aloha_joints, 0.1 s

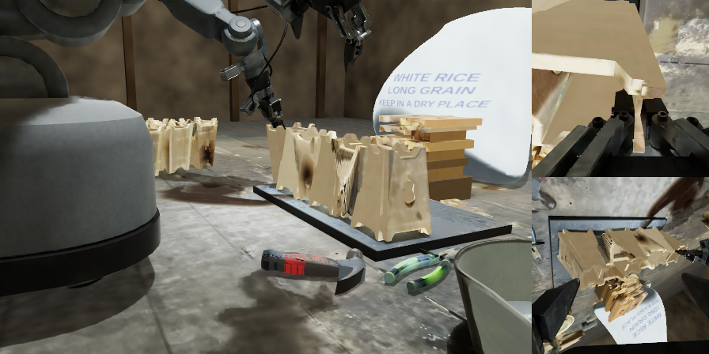R joints 1 -17 -80 121 -96 15 24, 259 -273 340, 36 62 -69, -36 78 51, 99. L joints 18 -31 55 -94 76 -19 36, 470 273 151, 41 -7 -91, -1 100 -8, 7. Camera -80 -835 298, 40 89 -21, 91 -41 0
[0.307, -0.546, 0.967, -1.647, 1.319, -0.326, 0.635, 0.07, 0.019, -0.302, -1.398, 2.113, -1.677, 0.268, 0.421, 0.97]

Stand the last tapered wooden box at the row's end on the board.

[0.310, -0.558, 0.968, -1.644, 1.318, -0.323, 0.644, 0.00, 0.019, -0.302, -1.398, 2.113, -1.677, 0.268, 0.421, 0.98]
